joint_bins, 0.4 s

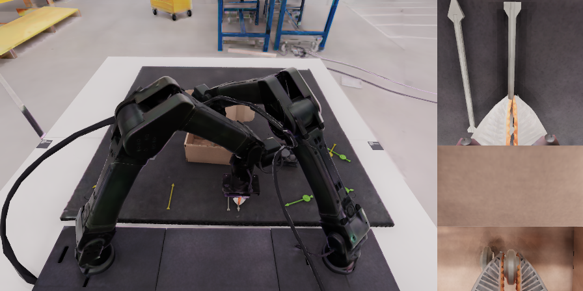R joints 43 136 105 -46 13 42, 421 1 40, 31 -4 -95, -11 -99 1, 10. L joints -62 124 81 -47 -1 -62, 181 -61 13, 0 1 -100, -3 -100 -1, 2. Camera -220 2 629, 72 0 -69, 0 -100 0

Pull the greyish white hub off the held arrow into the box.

128 127 125 131 129 128 63 128 128 128 128 128 128 58
